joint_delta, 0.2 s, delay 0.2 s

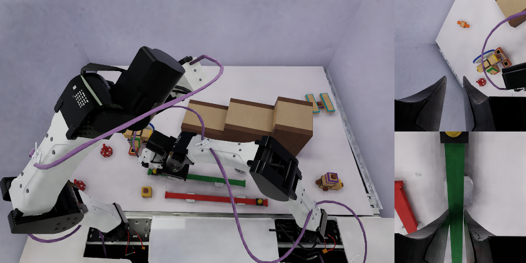R joints 66 127 100 -47 -5 -15, 184 116 25, 4 29 -96, 99 -15 -1, 18. L joints -56 84 122 -84 -39 23, 247 155 409, 82 -9 -57, -53 -50 -68, 22. Camera -110 32 836, 51 2 -86, 1 -100 -2

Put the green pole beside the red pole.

R499505484524497495482 L500500500500500500499
